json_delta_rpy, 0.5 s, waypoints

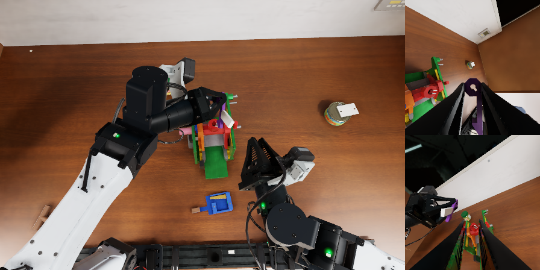R 234 -83 293, 98 13 -11, 6 -86 -51, 23. L 337 -7 300, 46 -80 -39, -24 -53 81, 27. Camera 67 31 785, 36 0 -93, -2 -100 -1

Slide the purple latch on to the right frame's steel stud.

{"right": {"position": {"x": 0.0, "y": 0.2, "z": 1.3}, "rotation": {"roll": 0.4, "pitch": -0.1, "yaw": -0.2}, "grip": 0.25}, "left": {"position": {"x": 6.4, "y": -28.0, "z": -26.4}, "rotation": {"roll": -2.2, "pitch": 4.6, "yaw": 6.7}, "grip": 0.00}}
